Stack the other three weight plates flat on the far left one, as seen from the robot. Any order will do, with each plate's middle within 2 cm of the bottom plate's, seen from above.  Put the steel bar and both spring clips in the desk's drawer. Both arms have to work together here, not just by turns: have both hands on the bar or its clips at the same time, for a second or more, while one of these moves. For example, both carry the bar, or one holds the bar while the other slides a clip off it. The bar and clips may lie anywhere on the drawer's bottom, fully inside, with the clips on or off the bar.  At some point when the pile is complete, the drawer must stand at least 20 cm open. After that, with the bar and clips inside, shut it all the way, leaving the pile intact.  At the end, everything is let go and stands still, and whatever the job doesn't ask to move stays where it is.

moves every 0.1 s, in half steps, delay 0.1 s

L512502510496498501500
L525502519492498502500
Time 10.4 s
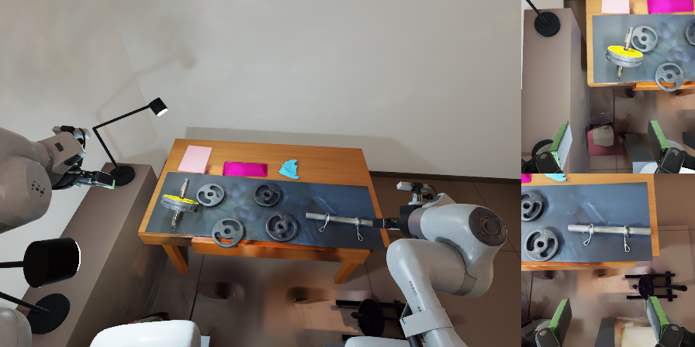C549 R605676348502586550600502494087e581635198 L389645364504588547600499493088e429620227

L549506534484496503500
L566506549477494505500
L576504559473492508500
L577502563471492508500
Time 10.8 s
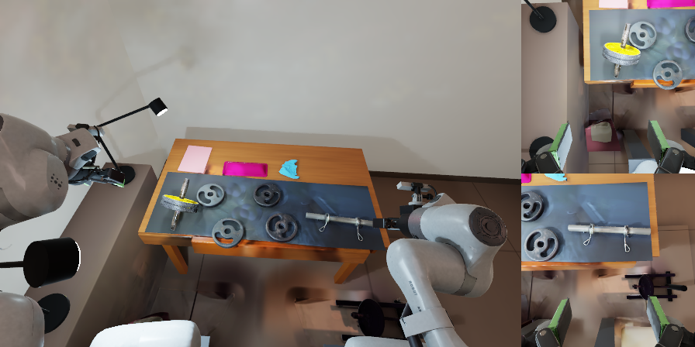C549 R605676348502586550600502494087e581635198 L396647368502591541600500494088e431618230

L578502565473494508500
L575504561473494508500
L557500547479496507500
L560502540481498506500
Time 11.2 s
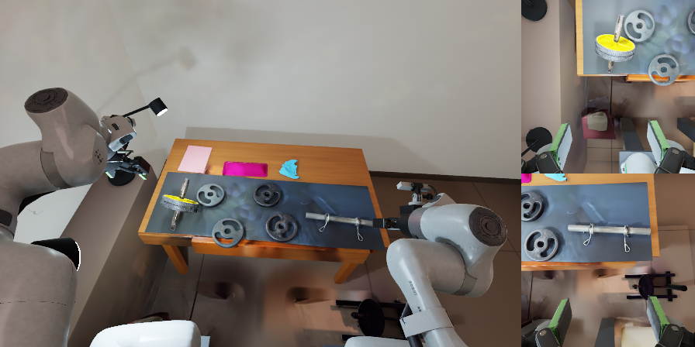C549 R605676348502586550600502494087e581635198 L408650376498595530600503496088e432613241

L565506535483502506500
L575512533483502508500
L563508527487502507500
L566516522489506506500
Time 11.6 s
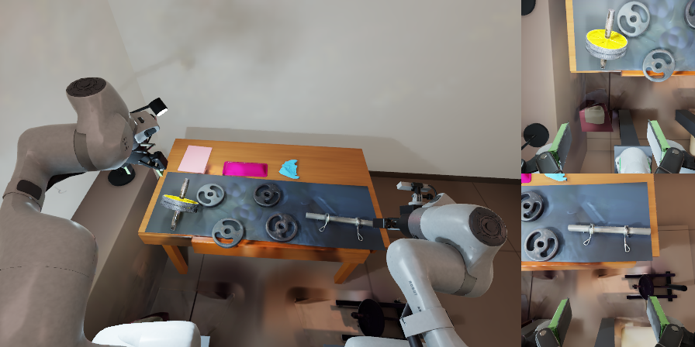C549 R605676348502586550600502494087e581635198 L418652381496597522600505494088e433610248

L567520518491510506500
L575528514491512506500
L562522511493510506500
L564530504497512505500
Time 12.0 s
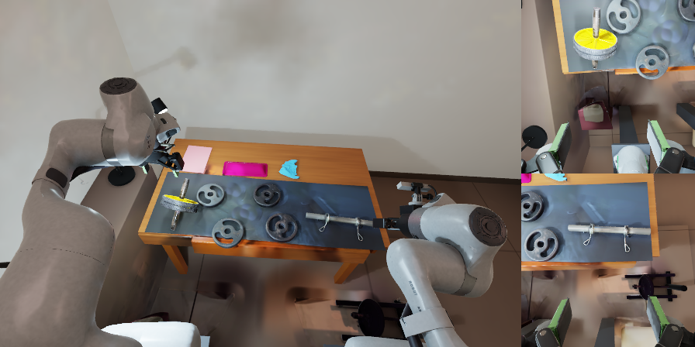C549 R605676348502586550600502494087e581635198 L429656383496598518599507488088e433609252

L567538499501516504500
L577548495503520503500
L564542494505516503500
L564546486506520501500
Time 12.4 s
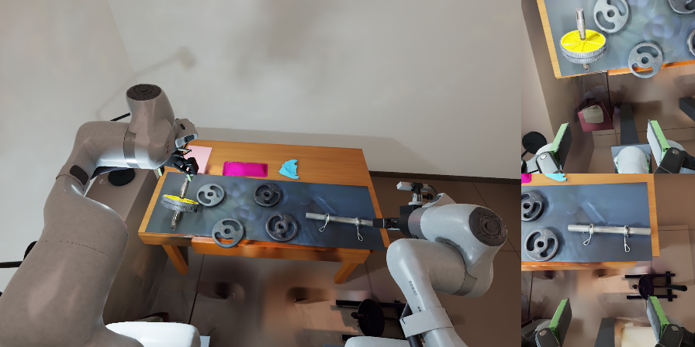C549 R605676348502586550600502494087e581635198 L438662384495598517598508480088e433609254

L565546478508522500500
L571552470512528499500
L561540468510524498500
L562542464512526497500
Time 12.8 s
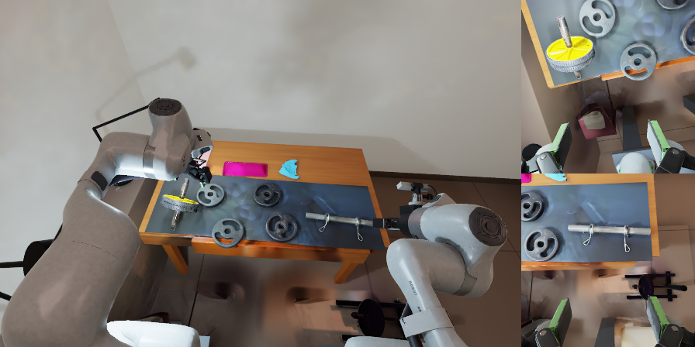C549 R605676348502586550600502494087e581635198 L448670384496598519595510471088e433609252

L565542461511528495500
L573548461513532495500
L562540464511526495500
L564542463512526497500
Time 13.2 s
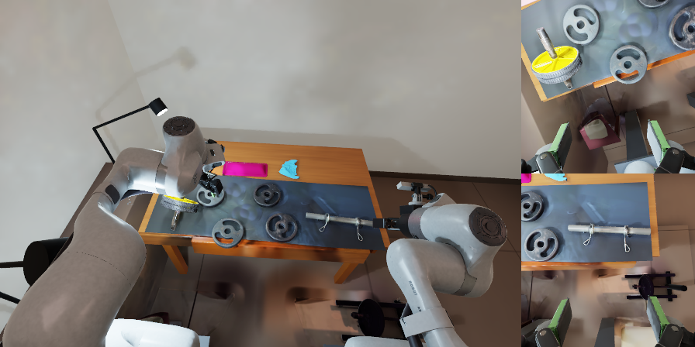C549 R605676348502586550600502494087e581635198 L457677381499597524591511460088e432610249

L566544463512528497500
L574548463511532495500
L560538466509526496500
L560540466511528495500
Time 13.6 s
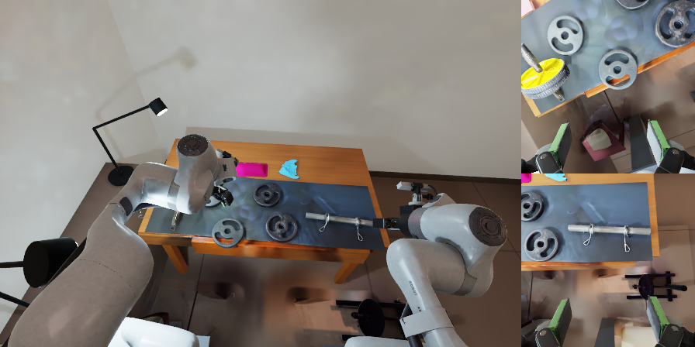C549 R605676348502586550600502494087e581635198 L466685378502596527586513450088e431611246

L564542465511528495500
L574546463513532495500
L560538464509526496500
L560538464509526496500
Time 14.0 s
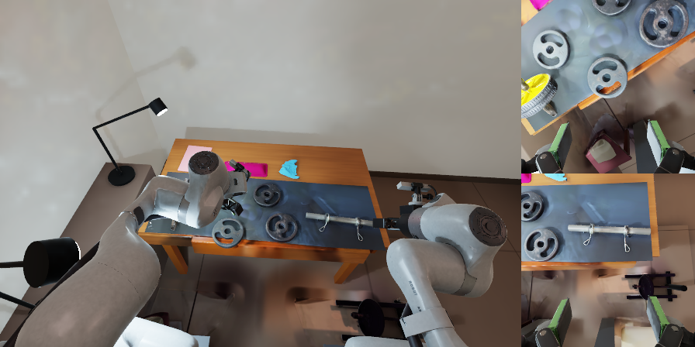C549 R605676348502586550600502494087e581635198 L476692376506595530579514440088e429611246

L562540466511528495500
L572546466511532495500
L561538470509526496500
L563542470509526496500
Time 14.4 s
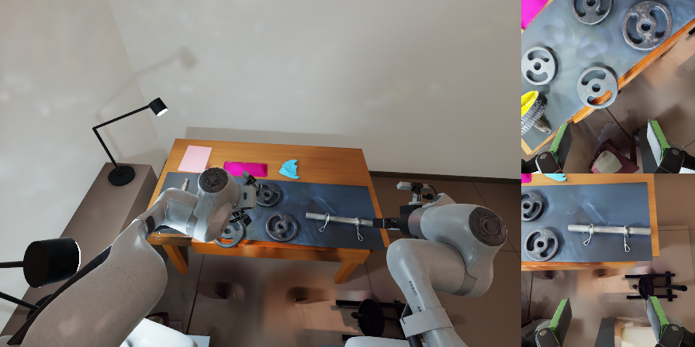C549 R605676348502586550600502494087e581635198 L485699372510594534571517431088e428611246

L568546475509528496500
L576554475509532496500
L565548478505526497500
L567552479505526497500
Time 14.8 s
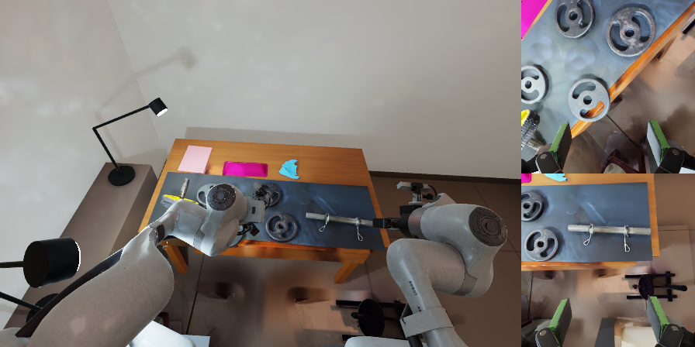C549 R605676348502586550600502494087e581635198 L493706369515592537562520424088e428610248

L571552480505528497500
L581558478507530496500
L567550479505526497500
L569552479505526497500
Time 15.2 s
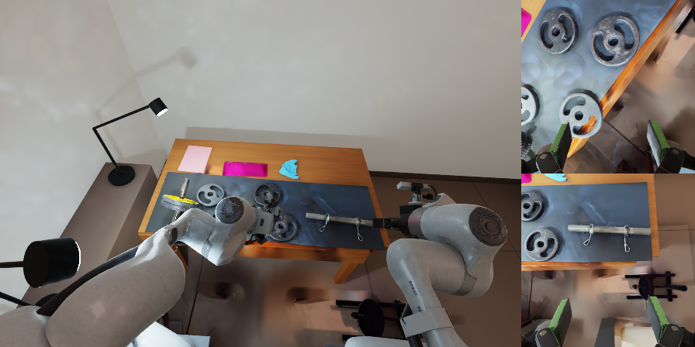C549 R605676348502586550600502494087e581635198 L503713366520590538552523418088e430609253

L569554481506530499500
L575560479508532498500
L564550482506526499500
L561560487504530501500
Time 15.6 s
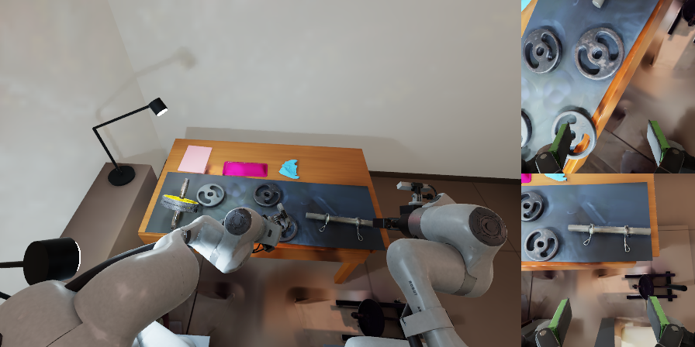C549 R605676348502586550600502494087e581635198 L512720363526589538542525413088e434607261

L558566491505536503500
L556564496505538505500
L547576508502542508500
L536582523499548513500
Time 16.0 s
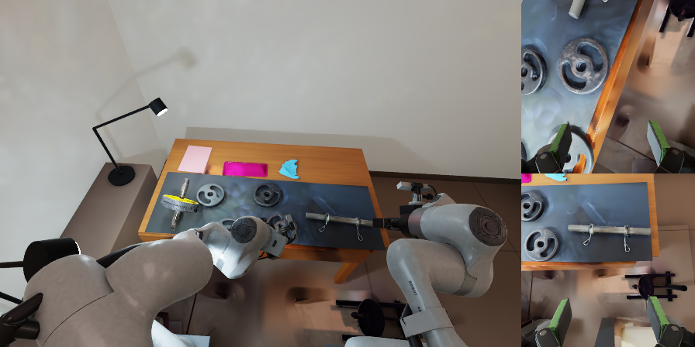C549 R605676348502586550600502494087e581635198 L519730361530589535527528408088e439607271

L512582544495548515500
L494580559494548520500
L493560553496536517500
L481546553492532518500
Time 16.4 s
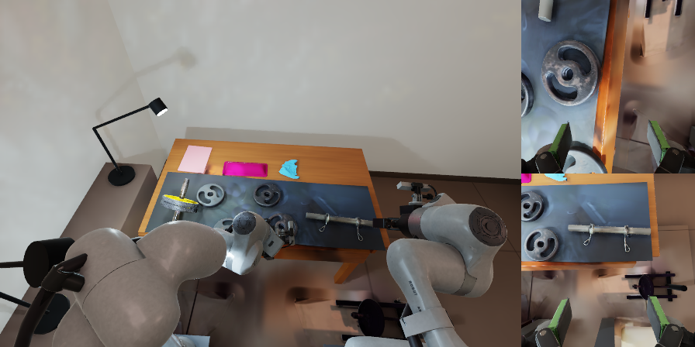C549 R605676348502586550600502494087e581635198 L518741365530592527503527404088e446609283

L469536556489528517500
L458532559488528519500
L445530565488528519500
L437532569488526521500
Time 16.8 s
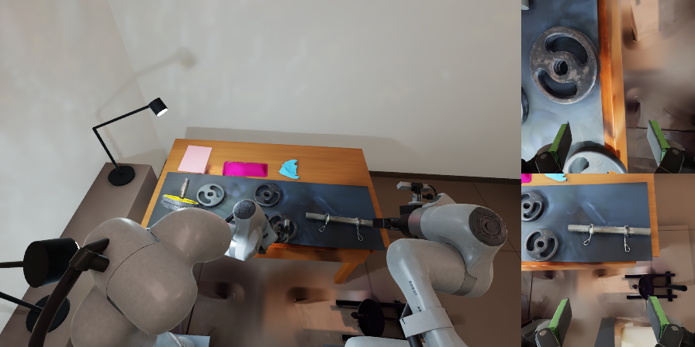C549 R605676348502586550600502494087e581635198 L512748372524595518487522403088e450611290

L434534572489528523500
L449528558490522519500
L449528558490522519500
L445530559490524521500
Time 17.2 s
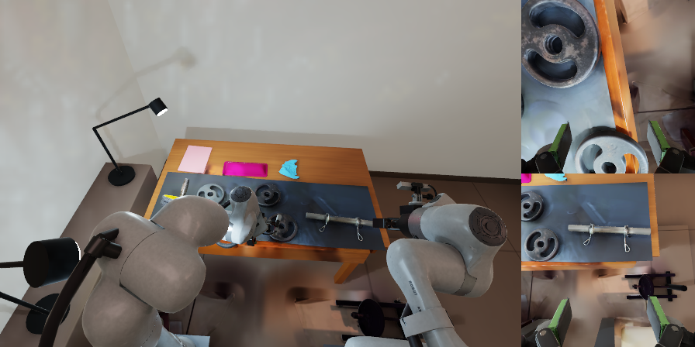C549 R605676348502586550600502494087e581635198 L503752380516598510475514404088e451613297

L437532565489528523500
L445526557492522518500
L438526555491520516500
L433528548493518516500
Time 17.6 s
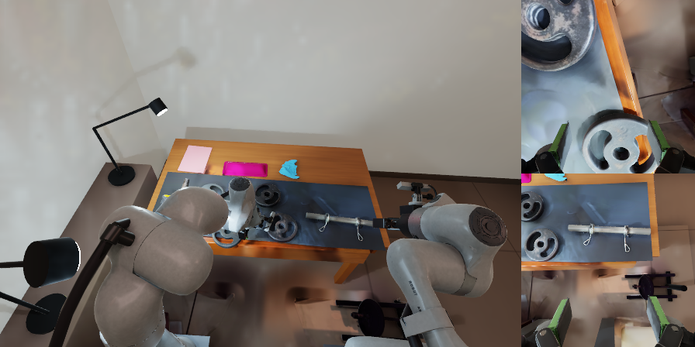C549 R605676348502586550600502494087e581635198 L494756387509600504465507407088e452616303

L420530544492520518500
L434524537493516514500
L436522526496512509500
L440520517497508507500
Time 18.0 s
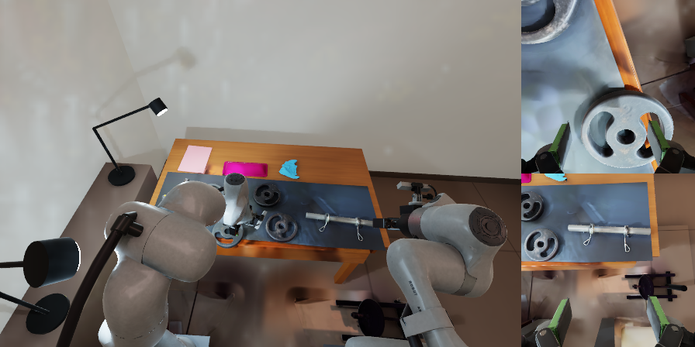C549 R605676348502586550600502494087e581635198 L484760392503600501459502409088e453618308

L441518509499508504500
L444516506501506504500
L452514504501506504500
L459512501501506504500
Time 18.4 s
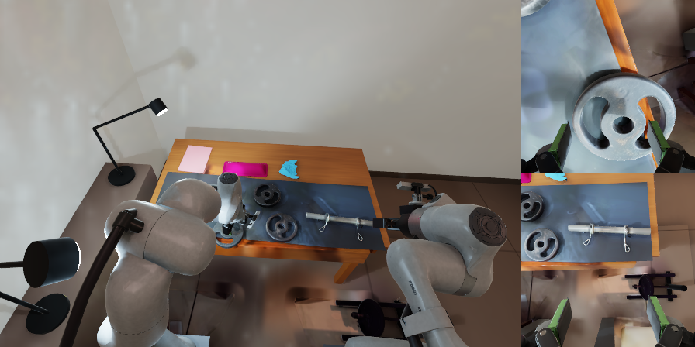C549 R605676348502586550600502494087e581635198 L477763394501600499458500409088e452619310

L469512499502506502500
L473514498502506502500
L477516497502506502500
L478516495
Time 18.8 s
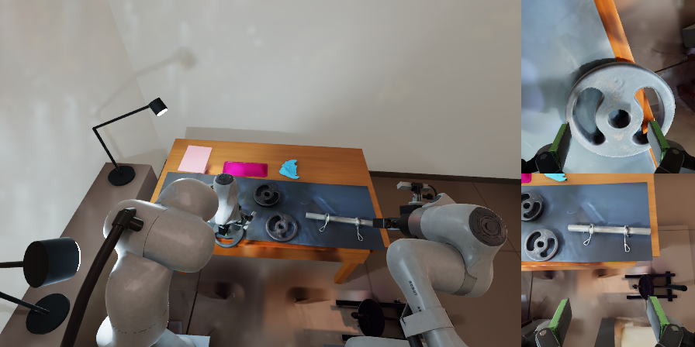C549 R605676348502586550600502494087e581635198 L473765394501600499457499409088e451620311

L479516496
L483512496
L487508497
L491504498
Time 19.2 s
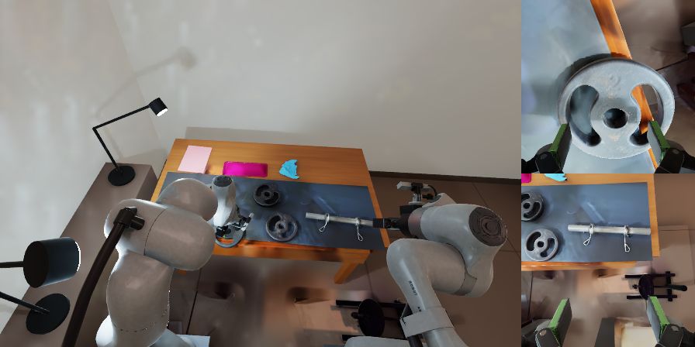C549 R605676348502586550600502494087e581635198 L471767393500600499457499410088e451620312

L494502499
L494500499
L493500497
L495500497
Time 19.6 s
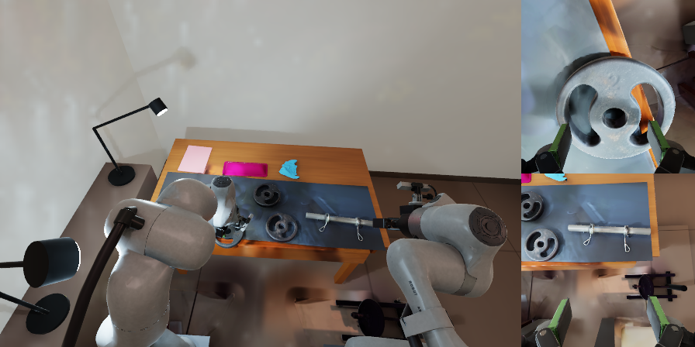C549 R605676348502586550600502494087e581635198 L471767393500600499456500410088e451620312

L496500499
hold
hold
hold
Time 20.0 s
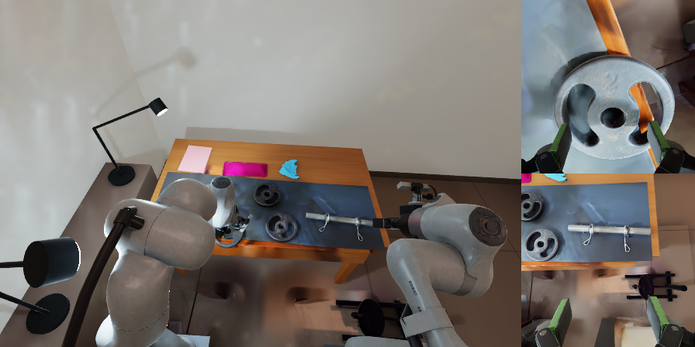C549 R605676348502586550600502494087e581635198 L470767393500600500455500411088e451620312

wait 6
L500500498500500500493
L501502496500500500493
L501506494500500500493
L502508491
L502522491
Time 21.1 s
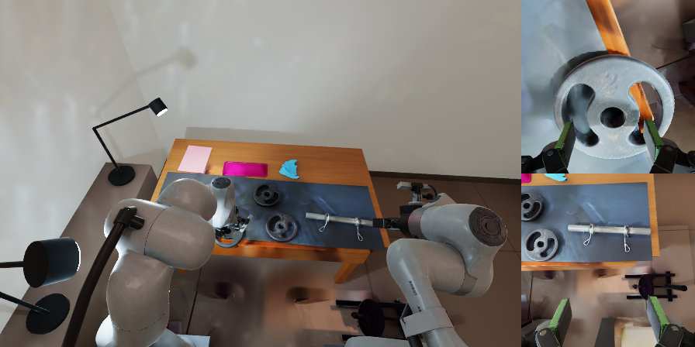C549 R605676348502586550600502494087e581635198 L470768393500600500455500411080e451620312

L503536493
L503548495
L506558499
L508554500
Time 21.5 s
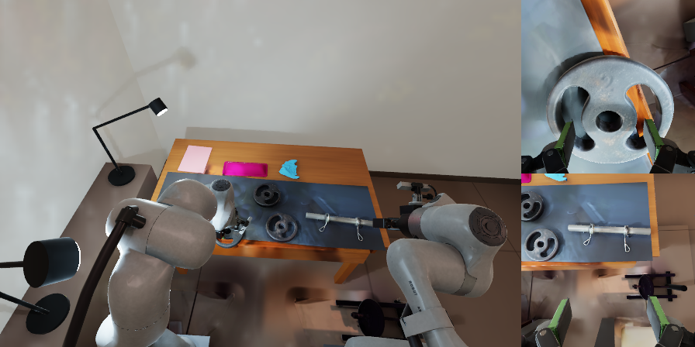C549 R605676348502586550600502494087e581635198 L469770392500600500455500411080e451621313

L509546502
L509532504500500498495
L510520508500498498495
L510512508500498498489
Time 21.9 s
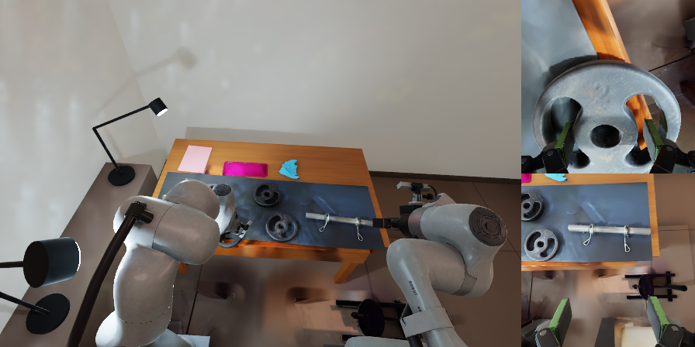C549 R605676348502586550600502494087e581635198 L469775391499600500455500411078e453624316

L510510508500498498493
L510510508498498498460
L509512502496498499460
L508514500496498499460
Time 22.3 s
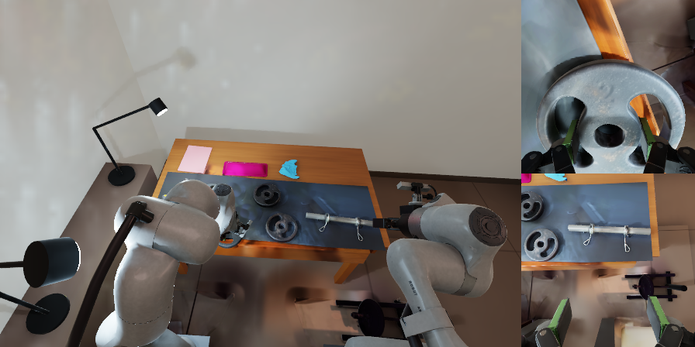C549 R605676348502586550600502494087e581635198 L469775392499600502454501411069e453624317

L508514500496498499460
L508498500498498498460
L506482501
L506438501
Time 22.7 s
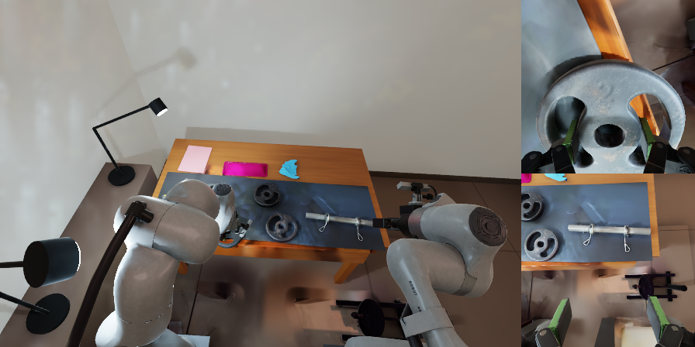C549 R605676348502586550600502494087e581635198 L469775392499600501454501411069e453624317

L506394499
L510368535498494498490
L512344571502492498490
L511352577507492496490
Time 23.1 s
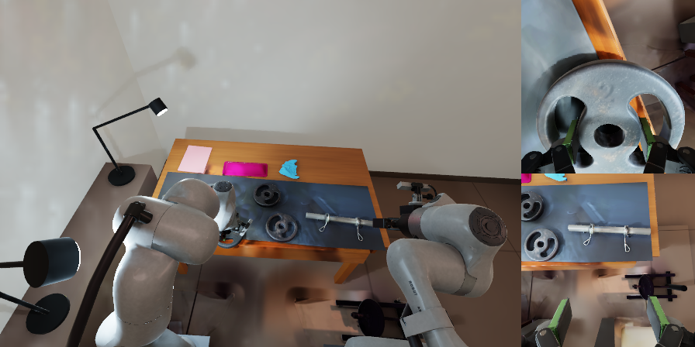C549 R605676348502586550600502494087e581635198 L470773391499600496455496411069e452623316

L510368572512494497490
L507386576512492497490
L506400583508490500490
L508404601508488500490
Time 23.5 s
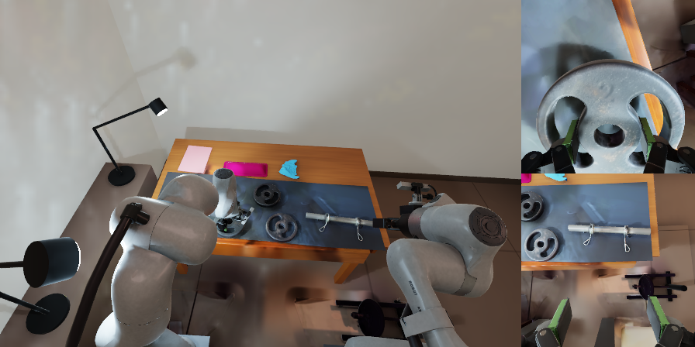C549 R605676348502586550600502494087e581635198 L471765400500600496457496410069e452623316

L509410598510490500490
L508412613510490500490
L508414619510488500490
L507412625508488500490
